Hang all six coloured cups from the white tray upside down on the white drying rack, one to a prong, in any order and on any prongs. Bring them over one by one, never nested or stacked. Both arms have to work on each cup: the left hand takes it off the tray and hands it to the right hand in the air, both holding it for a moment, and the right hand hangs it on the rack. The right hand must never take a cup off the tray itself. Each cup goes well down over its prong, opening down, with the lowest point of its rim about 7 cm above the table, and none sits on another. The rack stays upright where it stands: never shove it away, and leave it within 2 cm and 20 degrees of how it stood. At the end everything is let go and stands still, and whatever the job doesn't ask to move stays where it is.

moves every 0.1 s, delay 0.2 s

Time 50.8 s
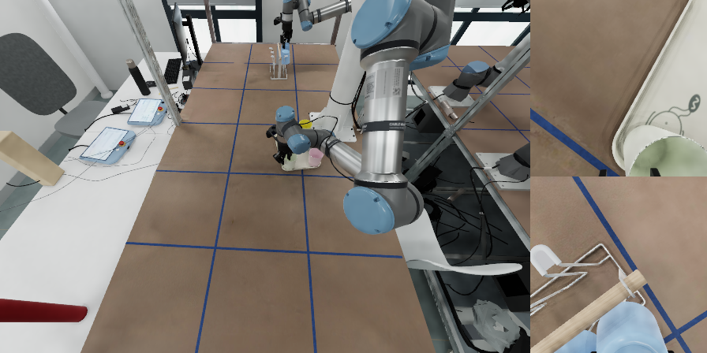C555 R546691699500600500558500581062 L529711423508599506580490560041

R499509500500500501514 L500504500500500500460
R499506500500500501508 L500503500
R499504500500500501508 L500502500500500500466
R499502500500500500508 L499501500500500500483
R500502501
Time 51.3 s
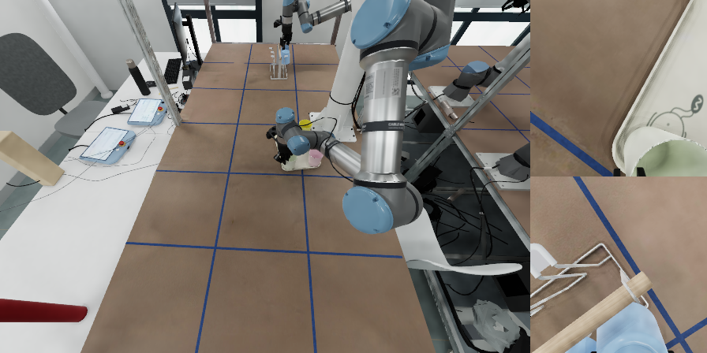C555 R546695699500600500558500581065 L529713423508599506580490560010

hold
R500497500 L500494499
R500492500 L500487499
R500485500 L499476500
R499479499 L499466501
R499473498 L496457510500497497496
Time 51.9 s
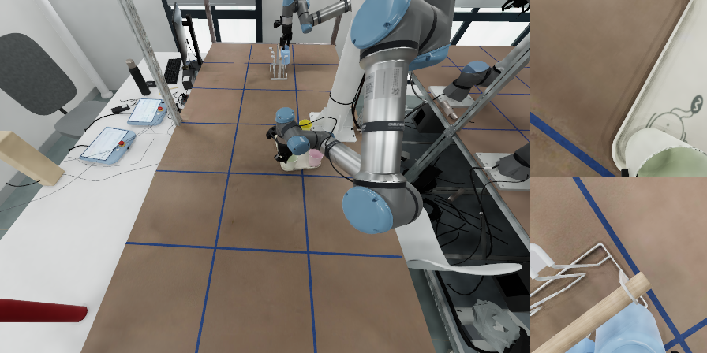C555 R546695699500600500558500581070 L529713423508599506580490559003

R499468497 L494451518499494494496
R495462487497505503500 L490447530500492488496
R490458478494509506500 L487445540500491483496
R484455464490509505517 L485445548502490480496
R480454453486508502517 L484445553503489478496
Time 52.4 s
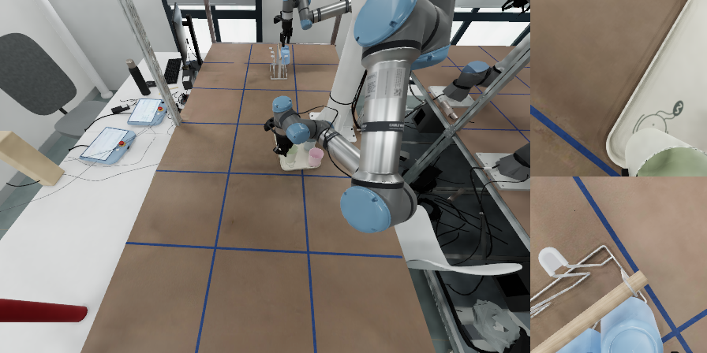C555 R546688698500600500559500581070 L528702426511599506578488562003

R476453443482504499517 L482446556505488476496
R473452436480502497517 L482447557506488476496
R471451431478499496500 L481447558508487476496
R470451429477498496500 L481447559510487476496
R470450427476497496500 L480447559512486476496
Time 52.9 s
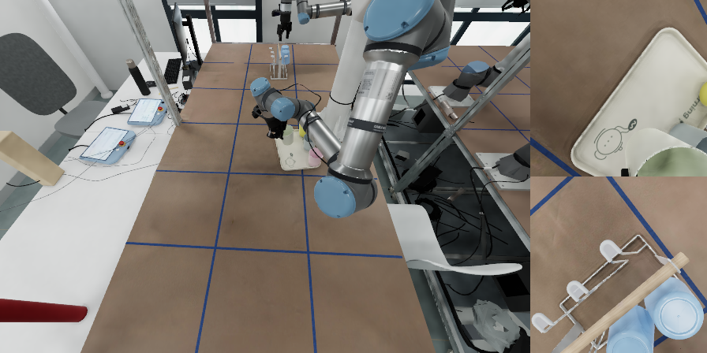C555 R539673684498599484565513575087 L524685442534593511564468570003

R470450427475497496500 L480446560513486476496
R477462444481498497500 L484459545510489482496
R476462444481497498500 L484459546511488483496
R476461443480497498500 L483458546512487483496
R473457438478497498500 L482454551514486481496
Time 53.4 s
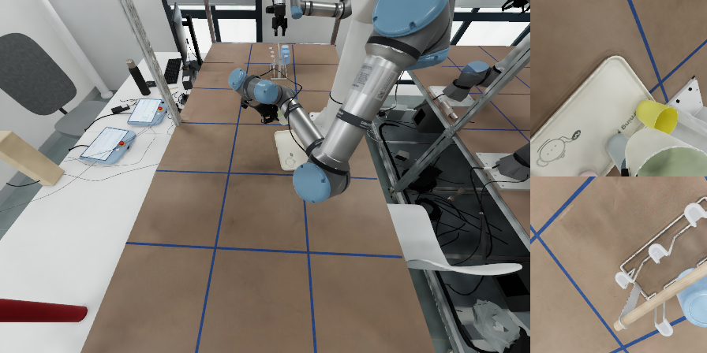C555 R531660663503592461564528572087 L519670459553580527544447572003

R471454433476497498500 L480451555516485480496
R470452430475497498500 L479449557518483479496
R469451429475497498500 L478448559518482479496
R470451428474497498500 L478447559519481480496
R470451428474497498500 L477447559519481481496
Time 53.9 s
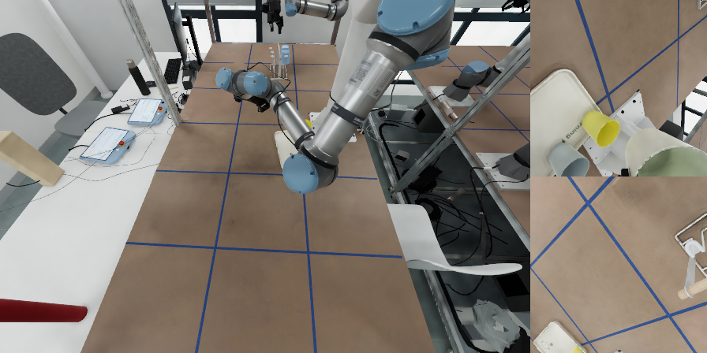C555 R523647644506581441562543565087 L514657475563563545521430568003

R470451428474498498500 L477447559519480481496
R469451427474499499500 L476447559519479482496
R469451427474500500500 L476447559519478483496
R476462444481501500500 L481459545514483487496
R476462445481501500500 L482460545514483487496
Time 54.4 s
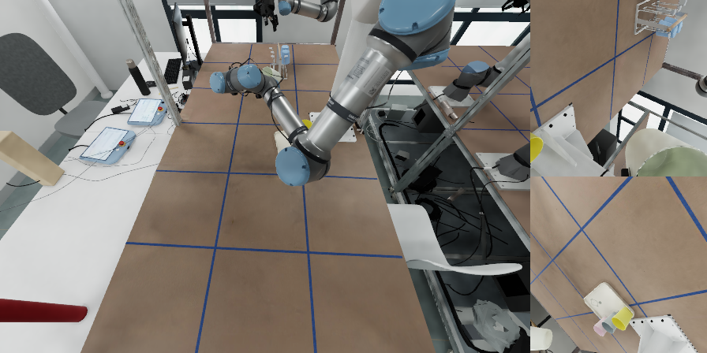C555 R514634625510564424562556555087 L509643491563541566495417556003

R476461444481501500500 L482460546513482488496
R473458438479502500500 L481456551514480487496
R471455434477503500500 L479452555515478486496
R469453431477504500500 L479449557515476486496
R469452429477505500500 L478448558514475487496
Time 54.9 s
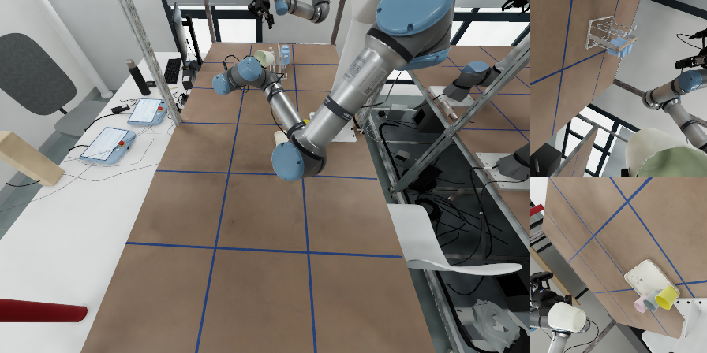C555 R506620605509543410562568539087 L503629507551519584471412538003

R468451429477505500500 L478448558513474488496
R468451429478507500500 L477448557511473489496
R468451429478507500500 L477449557510472489496
R470454433480508500500 L479452553508473490496
R472457437482508500500 L480455550507475491496
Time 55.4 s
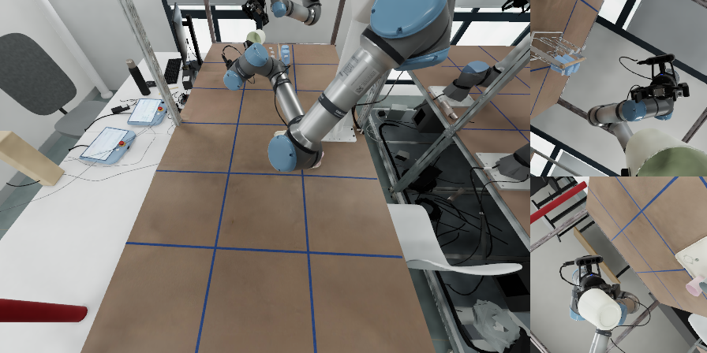C555 R496606584504521402563575519087 L496614525529500596452414515003

R476464446486508500500 L483462542505479494496
R480469454489507499500 L486467536504482495496
R485477465492505499500 L490474527502488497496
R489482473495503500500 L493480520501492499496
R494488483 L495486513501496500496
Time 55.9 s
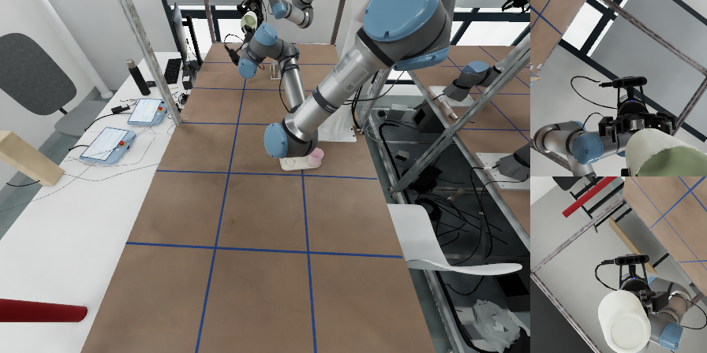C555 R488594566496503400564577500087 L491602540505492600443418496003

R496493489 L497491508
R498496494 L498495504
R499498497 L499497502
R500499498
hold
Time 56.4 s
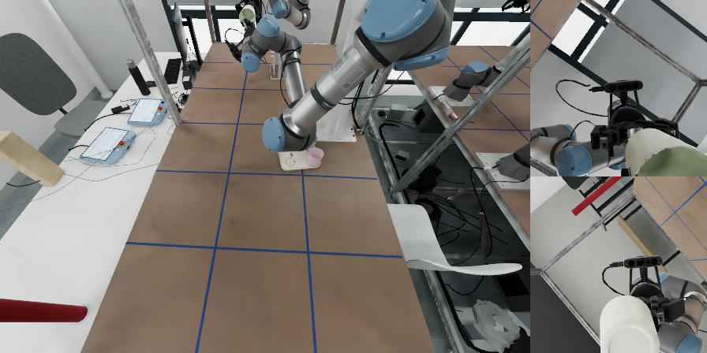C555 R486590561494500400564577496087 L489598544500491600442418493003

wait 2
R500500493
R500499488
R500499483
R500499485
R500500485
R499500485
R499500489
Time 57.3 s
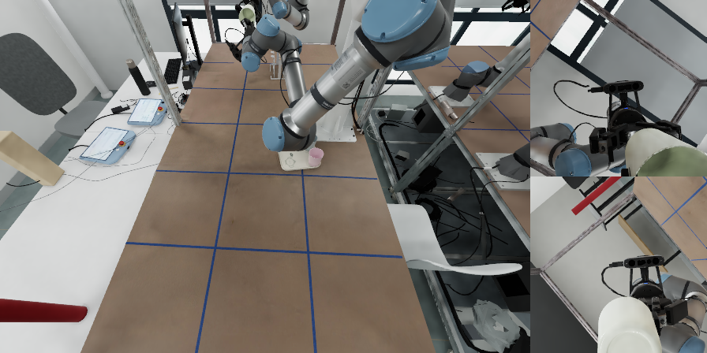C555 R486590557494500400564577496087 L489597544500491600443418493003

R499500488
R499500488
R499500489
R499500490
R499501492
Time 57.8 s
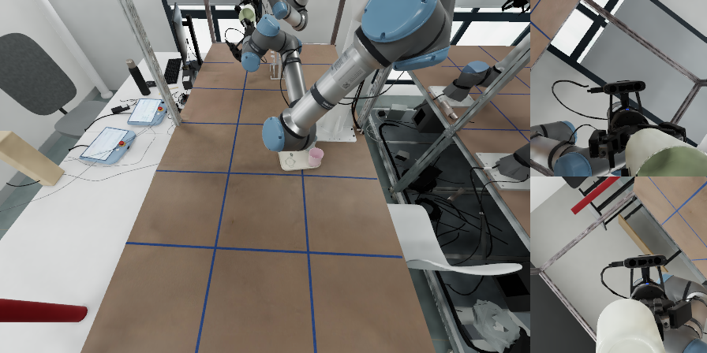C555 R485590554494500400564577496087 L489597544500491600443418493003

R500501494500500500460
R500501496500500500460
R500500498500500500460
hold
R500500499500500500468
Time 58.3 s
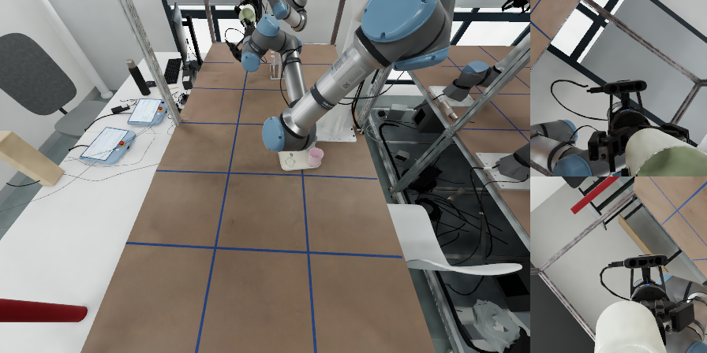C555 R485590551494500400564577496079 L489597544500491600443418493003

R500500500500500500477
R500500500500500500477
R500500500500499500477
hold
hold
hold
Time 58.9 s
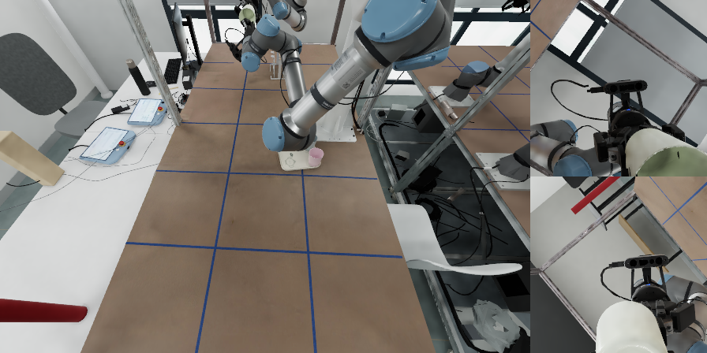C555 R485590551494500400564577496063 L489597544500491600443418493003

hold
hold
hold
L499500500500500500538
L499500499500500500538
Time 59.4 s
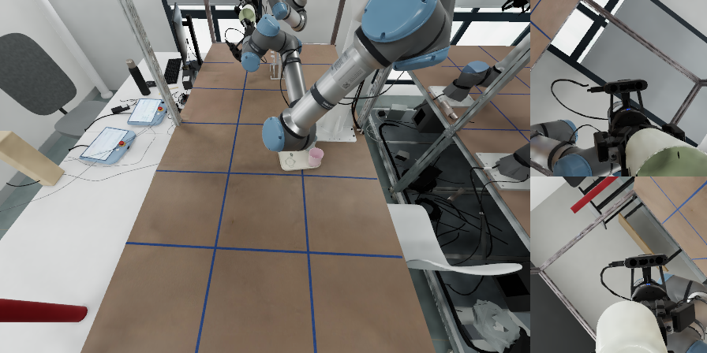C555 R485590551495499400564577496063 L489597544500491600443418493003

L499500498500500500538
L499500497500500500538
R500500502 L499501495500499500532
R500500503 L499501493500499500516
R500500505 L499501492
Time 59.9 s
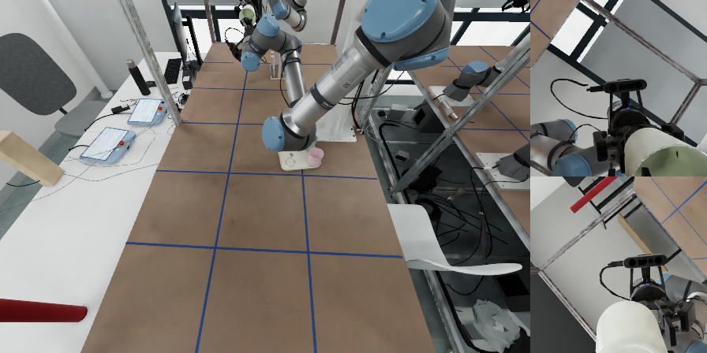C555 R485590551495500400564577496063 L489597544500491600443418493025

R500500506 L498501491
R500501507 L498501492
R500501506 L498501492
R500500506 L499501493
R500500505 L499501494
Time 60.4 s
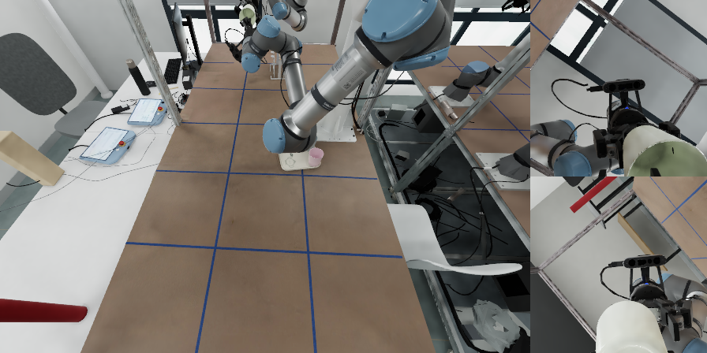C555 R485590552495500400564577497063 L489597542500491600443418492041

R501499505 L499501495
R501499505 L499501495
R501500505 L499501495
R500500504 L499501495
R500500504 L499501495
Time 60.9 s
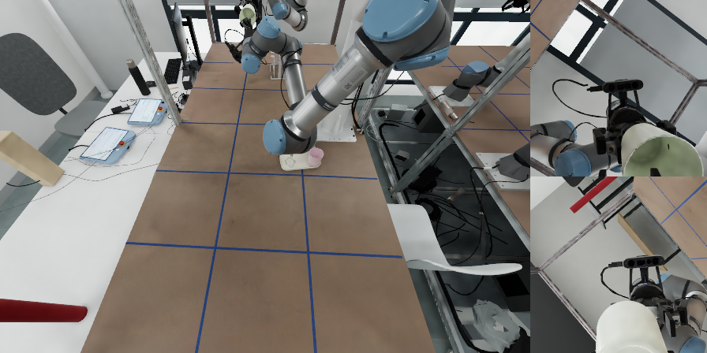C555 R485590553495500400564577497063 L489597540499491600443418492041

R500500504 L499501495
R500500505 L499501495
R500500505 L499501495
R500500505 L499501495
R500499505 L499502495
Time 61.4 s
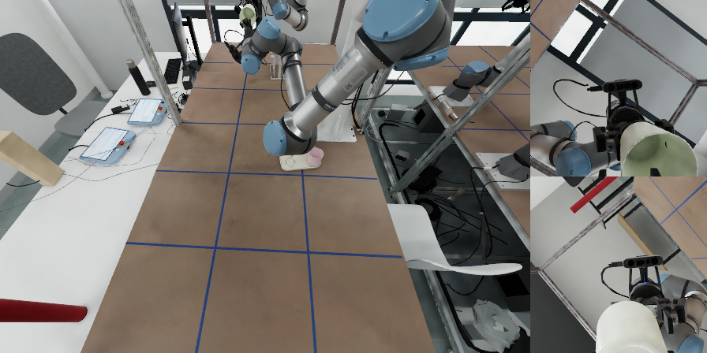C555 R485590554495500400564577497063 L489597539499491600443418492041

R501499504 L499502496
R501499503 L499501497
R501499502 L499501498
L499501498
hold
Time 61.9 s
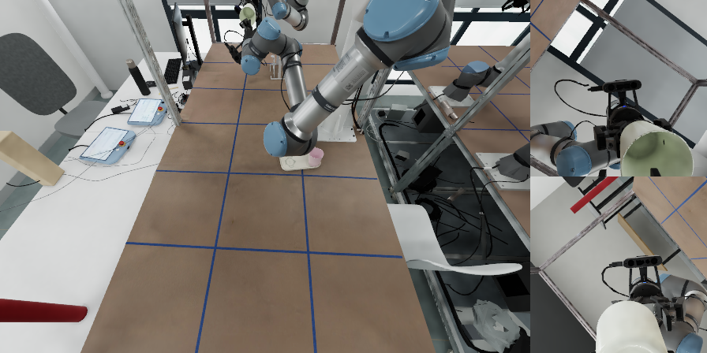C555 R486590555495500400564577497063 L489597538499491600443418492041

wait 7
R502503501501500499490
R508508503502498498490
R518517507505495497490
R531528512508491496490
R545540518511486495490
R558552526515483494490
R570563535519480493490
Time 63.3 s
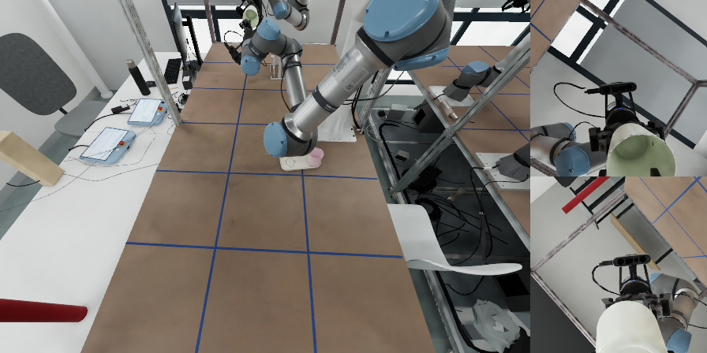C555 R489594557499503400566575502063 L489597537499491600443418492041

R579573544523478492490
R586581555527477492490
R567564545522483494490
R569568554525483495490
R571572563528484496490
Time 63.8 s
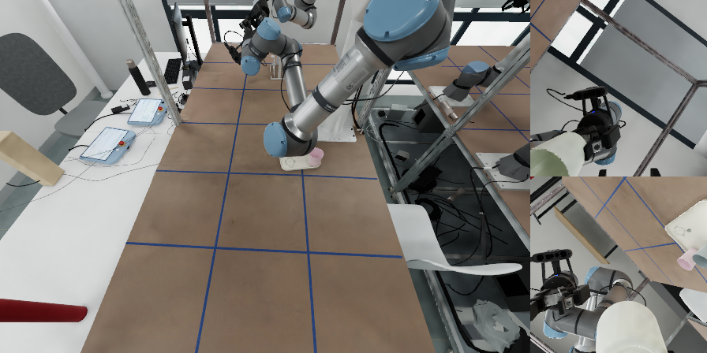C555 R510613568520523405568567530063 L489597537499491600443418492041

R576580577534483498490
R560564563528487499490
R559567572531488501490
R555568581533489503490
R554571593538490505490
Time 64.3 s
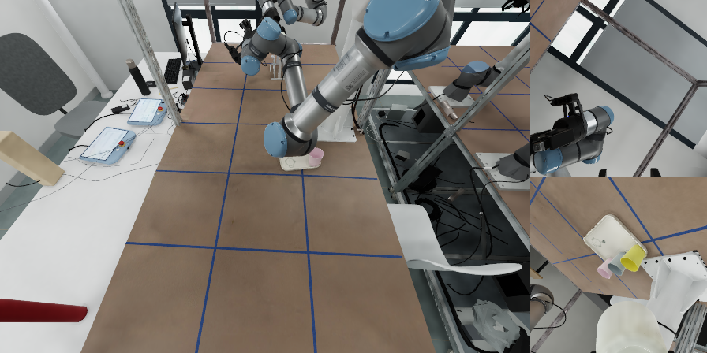C555 R531634587536548420563551559063 L489597537499491600443418492041

R542556575530493505490
R536553580532495508490
R529549584533497511490
R524547591535499514490
R517542594536501517490
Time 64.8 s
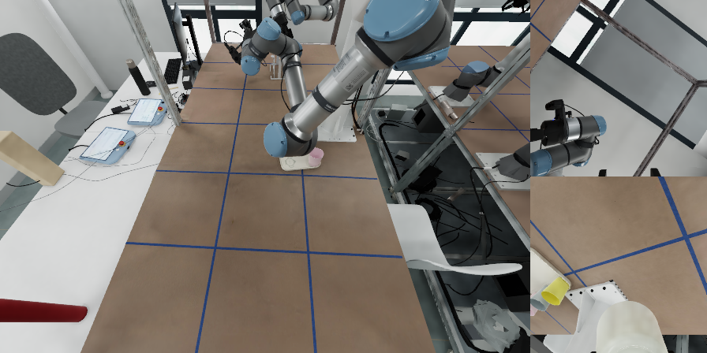C555 R545651609541571442555531577063 L489597537499491600443418492041

R510534593535503520490
R503524587533505521490
R497515579529506522490
R492507569526507522490
R490500559522507520490
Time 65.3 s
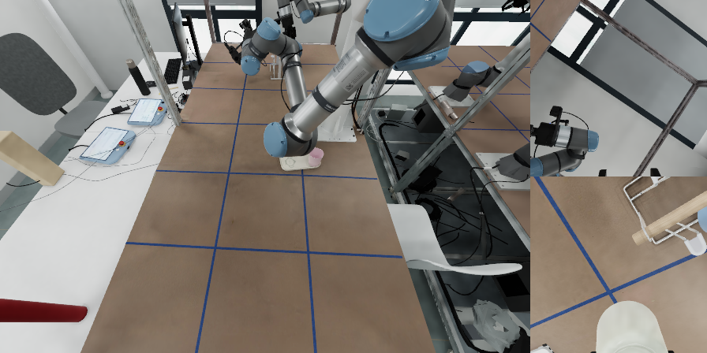C555 R551665639525594475553508585062 L489597537499491600443418492041

R489496548518506518490
R490494537513505515490
R492494526509503511490
R495496516506502507490
R497498508503501504490
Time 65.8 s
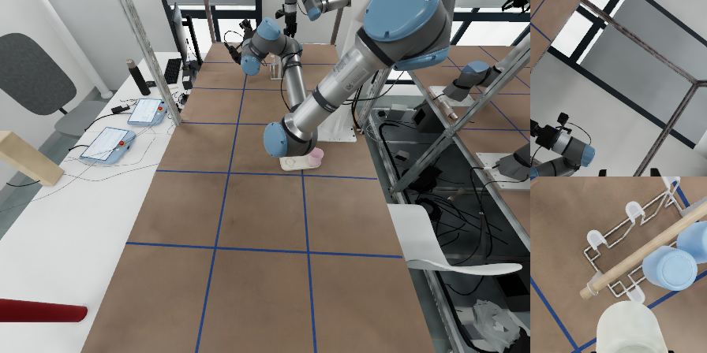C555 R549666656505600496557500582062 L489597537499491600443418492041

R498499504
hold
hold
hold
hold
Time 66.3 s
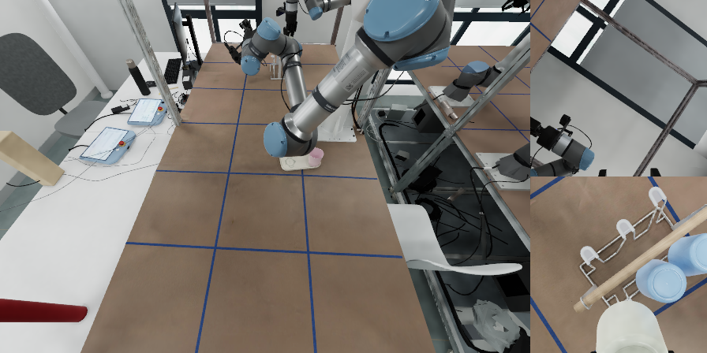C555 R548665659500600500558500581062 L489597537499491600443418492041

L502501501499501500500
L508503502499503500500
L519506503499507500500
L531510505498511500500
L546515506498516500500
L560521505497521501500
L573525503496526502500
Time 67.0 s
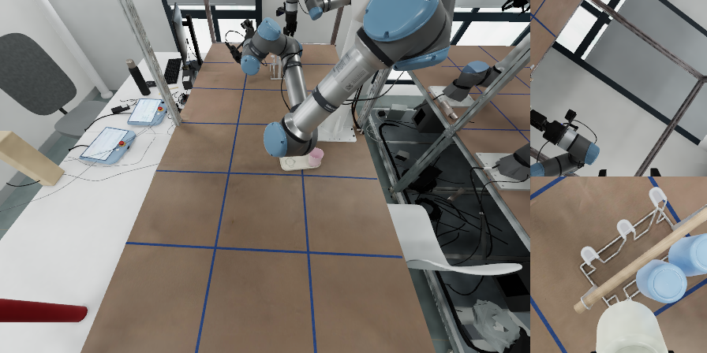C555 R548665659500600500558500581062 L492598538504492600443418496041

L585530499495530503500
L595534493494533504500
L603539486494536505500
L608544478493539507500
L611550469493542509500
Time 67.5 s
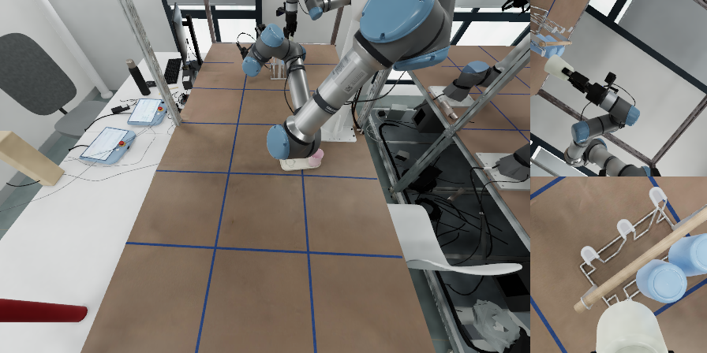C555 R548665659500600500558500581062 L515606539531497595446417515041

L611555459492543512500
L609560450492544515500
L603565441492545518500
L576551452494534514500
L569555447494534516500
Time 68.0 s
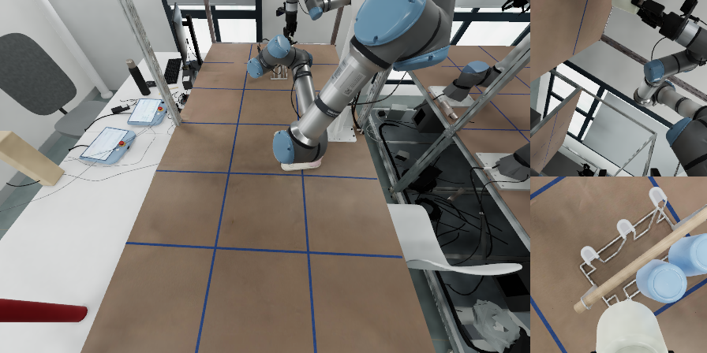C555 R548665659500600500558500581062 L548621529568509573467415541041

L561560443494534519500
L558570435494537523500
L552578430494539527500
L542583429495539530500
L529585432496538532500
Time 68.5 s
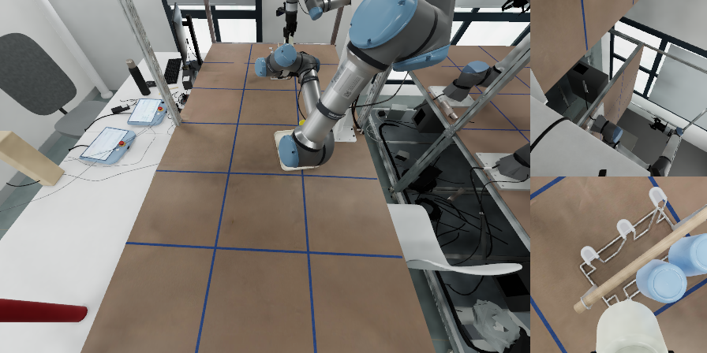C555 R548665659500600500558500581062 L570639512587527542501415553041

L515585438498535534500
L503584446499532536500
L491580455501529537500
L482575465502526537500
L474569475504523537500
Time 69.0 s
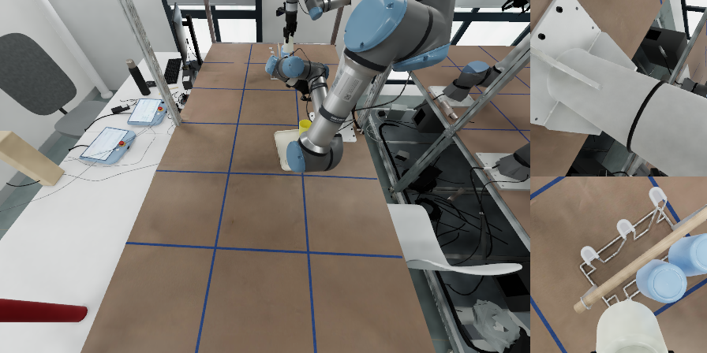C555 R548665659500600500558500581062 L578661494584554509544424548041

L468561484505520537500
L464554492507517536500
L462546499507515535500
L462538505508512532500
L463530509508510530500
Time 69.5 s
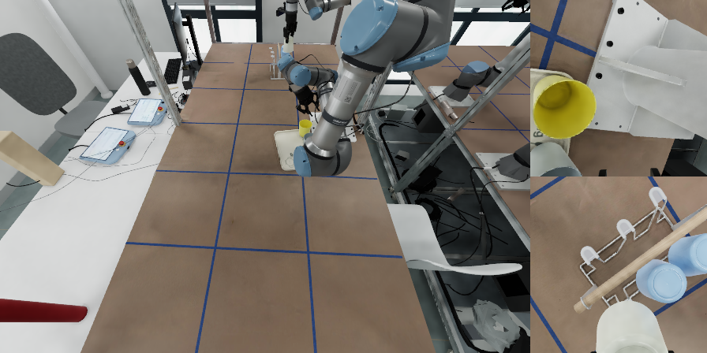C555 R548665659500600500558500581062 L571684485554584492582450528041

L465523512508508527500
L468517513508506524500
L472512514508504521500
L476508512507503518500
L481505510506502514500
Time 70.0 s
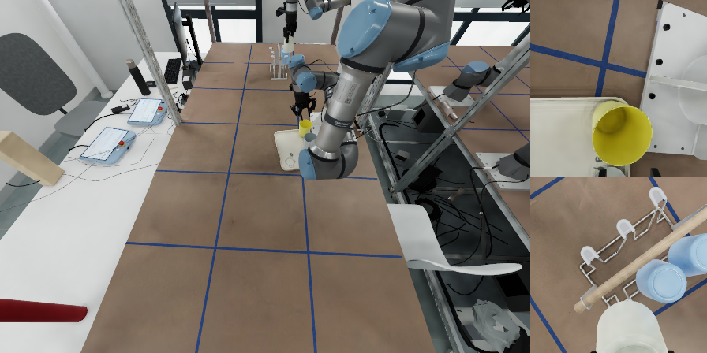C555 R548665659500600500558500581062 L561693487527596495595474516041

L487503508504502510500
L492501505503501506500
L496501503501501504500
L498500501
hold
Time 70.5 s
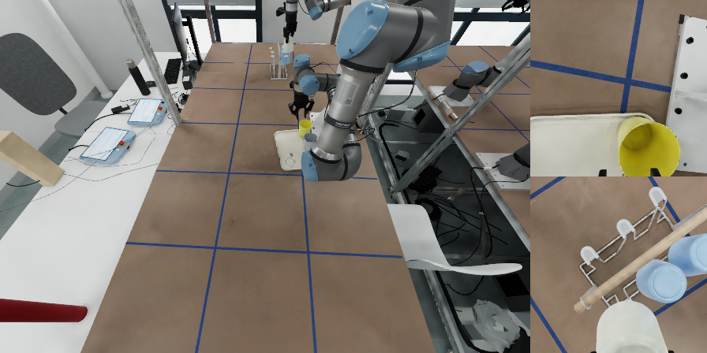C555 R548665659500600500558500581062 L555695490512599501599488512041

hold
hold
hold
R501506500 L501504499
R501512500 L501508499
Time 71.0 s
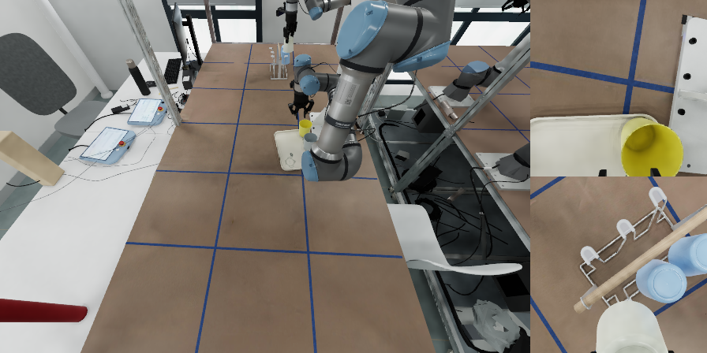C555 R548665659500600500558500581062 L554695490510599501599490512041

R501518501 L502512498
R501519501 L502514497
R500521501 L502516497
R499522501 L501517497
R499523501 L501518498
R499522501 L501517498
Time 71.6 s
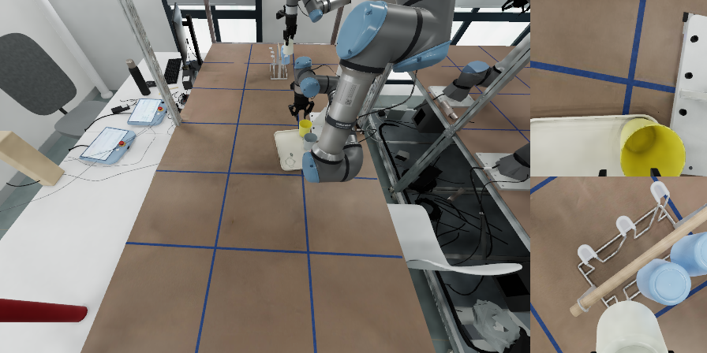C555 R548670659500600500558500581062 L555698490510599501599490511041

R499523501 L501518498
R499523501 L500518498
R498524501 L500519499
R498522501 L500518499
R498523501 L500518499
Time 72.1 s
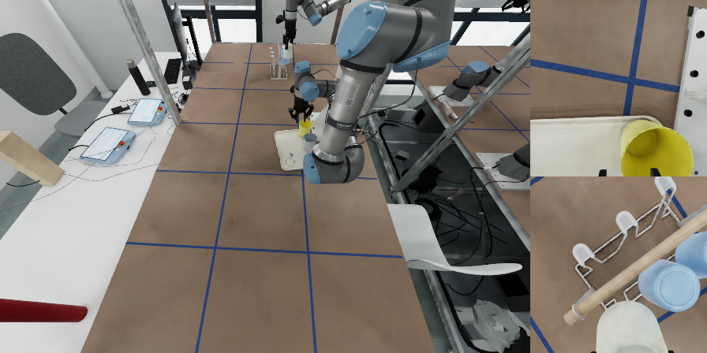C555 R548676660500600500558500581062 L555703490510599501599490511041

R498523500 L500518499
R498524500 L500518499
R498522499 L500517499
R497522499 L500515499
R497522499 L500513499
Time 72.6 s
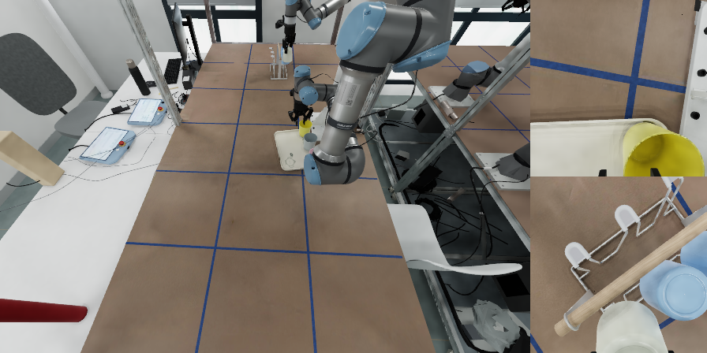C555 R547683660500600500558500581062 L555708490510599501599490511041

R497523500 L500512499
R498522500 L500510499
R498521500 L500509499
R498520500 L500509498
R498516499 L500508498500499500460
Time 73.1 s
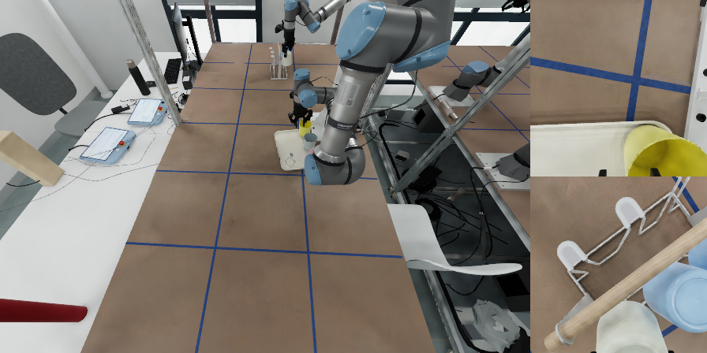C555 R547690660500600500558500581062 L555711490510599501599490511041

R498513499 L500507498500499500460
R498509499500500500514 L500505499500500500460
R499506499500500500508 L500504499
R499504499500500500508 L500503499500500499465
R499502499500500500508 L500502499500500499482
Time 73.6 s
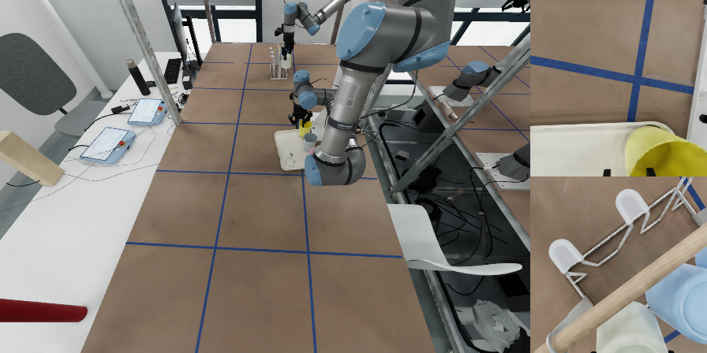C555 R546694660500600500558500581062 L555713490510600501599490512034

L500502498
L499502498
R499498500 L499497498
R499494500 L499493498
R500489500 L499485498
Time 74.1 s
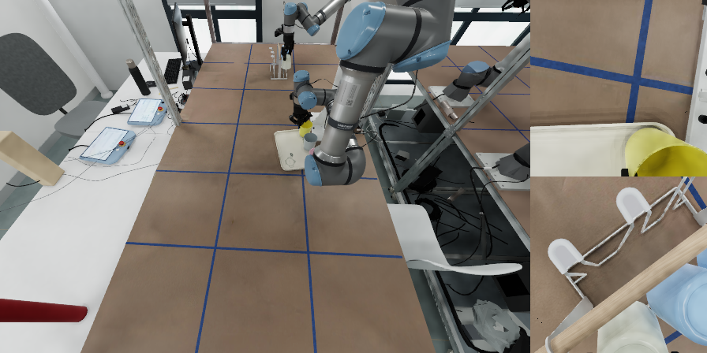C555 R546695660500600500559500581070 L555713490511599502599489512003

R500483499 L499478499
R500477499 L496470501499499500496
R500473499 L494465502499498499496
R497469494499503502500 L489460504496495493496
R495466490499505503500 L485457506494492488496
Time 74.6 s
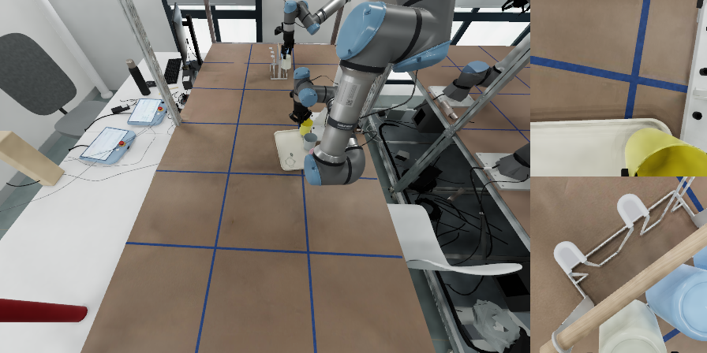C555 R546692660500600500559500581070 L555708489511599501599489512003

R490463480497506501500 L481455509493490483496
R487462473495505497500 L478454511492488480496
R482461463492503493517 L475456512493486479496
R479460456490501491517 L474456513494484478496
R476460450487500489517 L472456514495482478496
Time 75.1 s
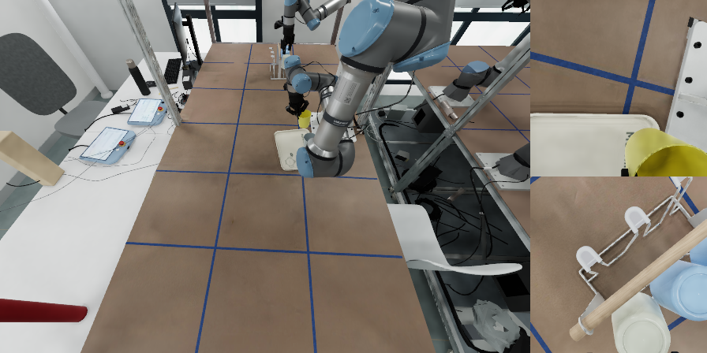C555 R545683657499600499562501579070 L551697491521598497596480519003

R474459446485499488517 L471456514497481477496
R473459444483498488500 L471456515498480477496
R472458443481498488500 L470457515500480477496
R472459442480498489500 L470457516502479477496
R472459442479498490500 L469457516503478477496
